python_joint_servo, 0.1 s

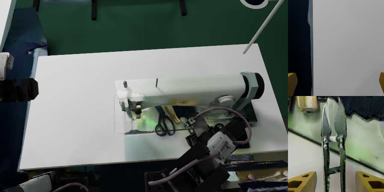R joints -55 77 29 -37 -27 -81, 171 -327 13, 42 20 -88, 45 -90 1, 42. L joints 13 77 98 -83 7 13, 276 259 310, 48 0 -88, -2 -100 0, 94. Camera -29 -103 885, 41 -3 -91, -7 -100 0
right.servo_j([-0.966, 1.347, 0.505, -0.643, -0.472, -1.409])
right.gripper.move(0.042)
left.servo_j([0.226, 1.343, 1.711, -1.456, 0.117, 0.220])
left.gripper.move(0.094)

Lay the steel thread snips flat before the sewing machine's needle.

right.servo_j([-0.965, 1.355, 0.505, -0.640, -0.471, -1.402])
right.gripper.move(0.041)
